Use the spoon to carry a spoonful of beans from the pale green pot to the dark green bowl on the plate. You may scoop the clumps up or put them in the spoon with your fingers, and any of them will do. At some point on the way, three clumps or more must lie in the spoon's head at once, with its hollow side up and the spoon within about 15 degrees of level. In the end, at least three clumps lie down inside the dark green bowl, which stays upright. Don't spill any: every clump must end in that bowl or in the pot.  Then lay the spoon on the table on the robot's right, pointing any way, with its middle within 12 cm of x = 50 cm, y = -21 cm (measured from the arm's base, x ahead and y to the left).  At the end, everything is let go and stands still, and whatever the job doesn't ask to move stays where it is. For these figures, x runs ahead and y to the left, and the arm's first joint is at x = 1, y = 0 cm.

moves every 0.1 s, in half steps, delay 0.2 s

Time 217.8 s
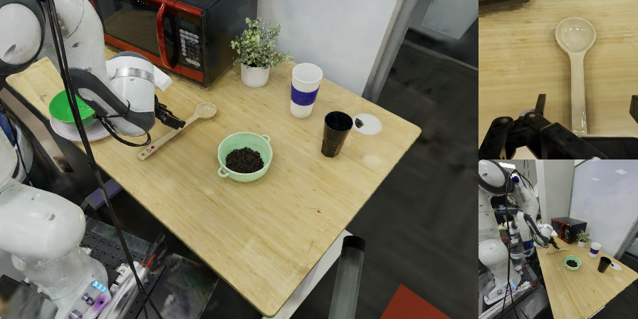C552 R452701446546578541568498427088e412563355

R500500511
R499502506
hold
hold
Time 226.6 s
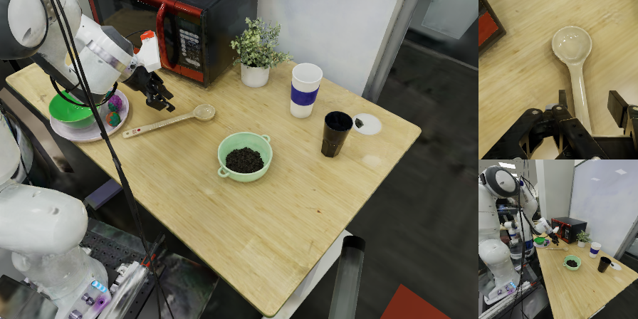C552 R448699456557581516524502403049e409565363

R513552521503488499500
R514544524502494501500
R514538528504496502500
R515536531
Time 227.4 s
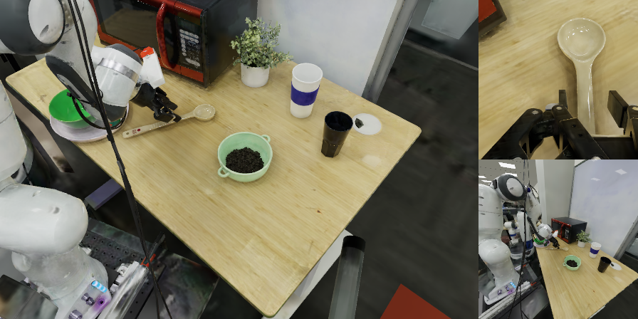C552 R451710457558579520530502405046e411570371

R511524525
R509524524
R509522524503496503500
R508518521503496503492
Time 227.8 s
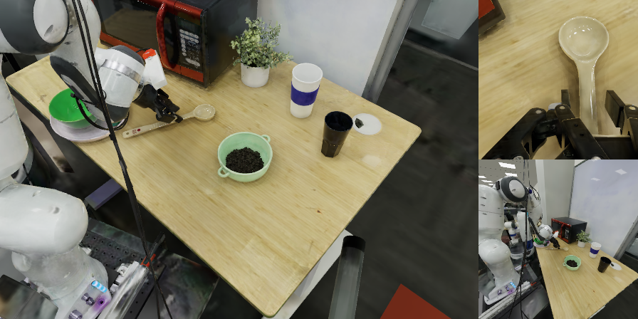C552 R452712458558579520531501405044e411571372

R506514520504496502492
R505510519504496502494
R505510519
R503510519
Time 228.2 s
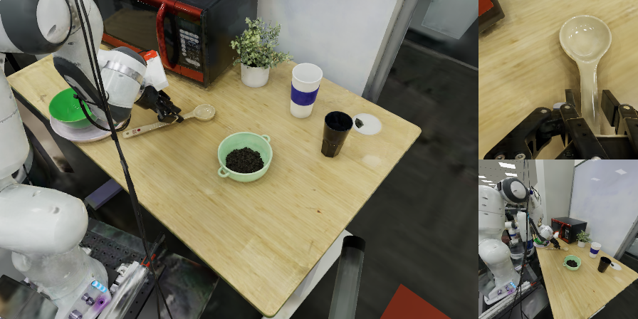C552 R453712458558579520531502405036e411571374

R504510515
R501508512
R499504506
R498500504
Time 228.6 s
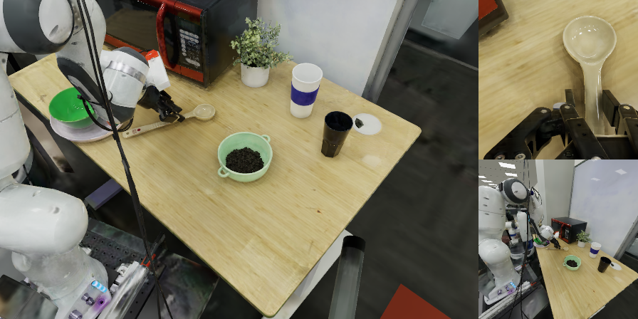C552 R453713460557579522532503405036e412572375

hold
R498496499500500500493
R501498498500500500493
R501498498500500500495
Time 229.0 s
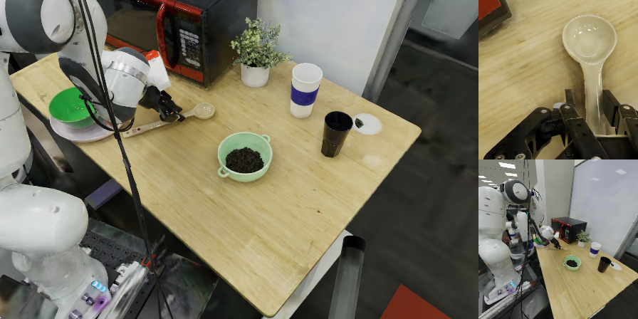C552 R453714461557579522532503405031e412573375

hold
hold
hold
hold
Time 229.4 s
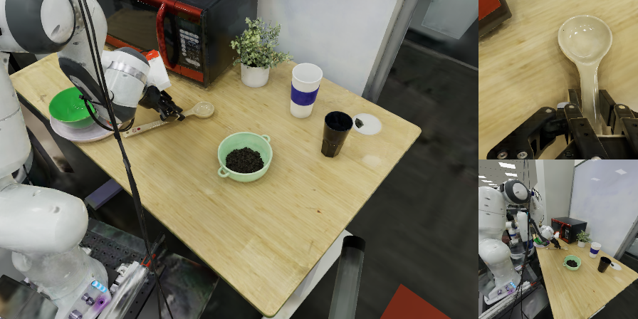C552 R453714461557579522532503405029e412573375

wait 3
R499498497500500500471
R499498497500500500471
R499498497500500500474
R499498497500500500481
R499498497500500500481
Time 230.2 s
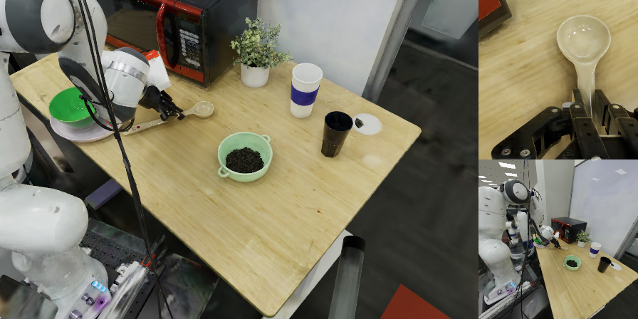C552 R453714461557579522532503405019e412573375

R499498497500500500481
hold
hold
hold
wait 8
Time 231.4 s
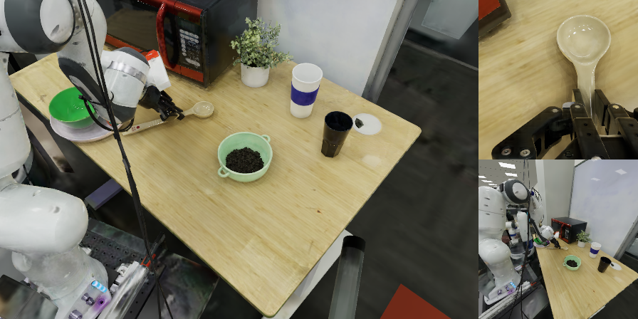C552 R453713460557579522532503405019e412572374

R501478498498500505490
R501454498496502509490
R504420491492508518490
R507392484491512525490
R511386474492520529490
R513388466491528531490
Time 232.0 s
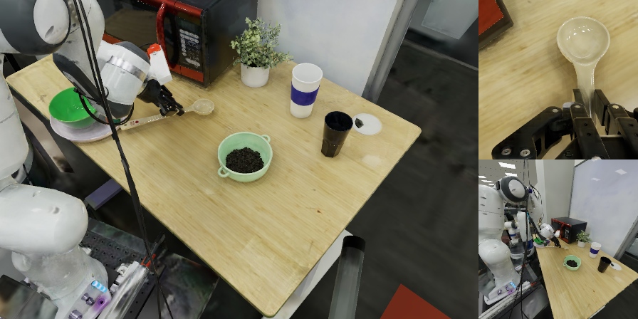C552 R454705461553583519528503404010e411569369

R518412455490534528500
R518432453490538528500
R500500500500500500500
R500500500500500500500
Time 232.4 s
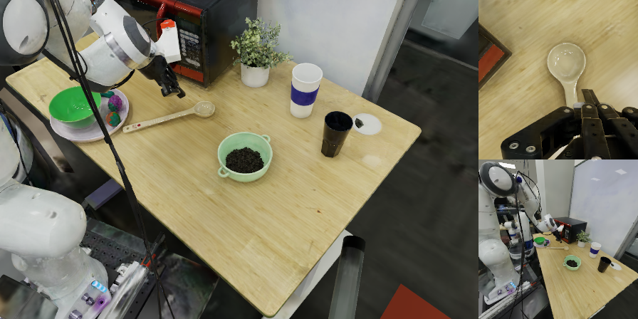C552 R458689457543590510511506401000e410564358

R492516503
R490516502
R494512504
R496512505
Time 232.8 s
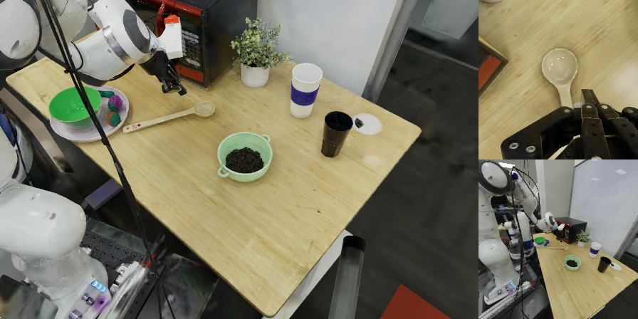C552 R458687457544589511511506401000e410562356

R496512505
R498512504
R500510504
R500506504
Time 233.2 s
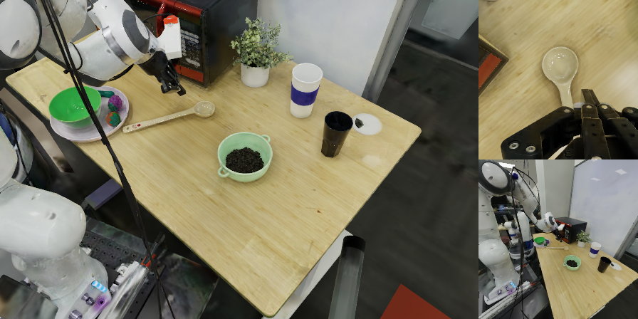C552 R458688457543590511512506401000e410563356

R502502505
R502500505
R502498505
R500498504
